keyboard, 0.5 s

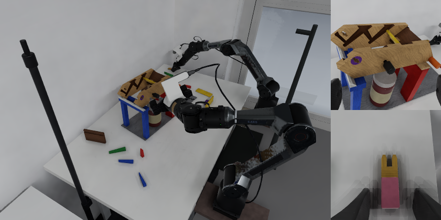R 65 760 1376, -52 81 28, 49 1 87, 39. L -3 481 676, -36 29 89, 88 -21 43, 88. Camera 775, 0 63 78, 100 0 0

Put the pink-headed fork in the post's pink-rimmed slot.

R> x6
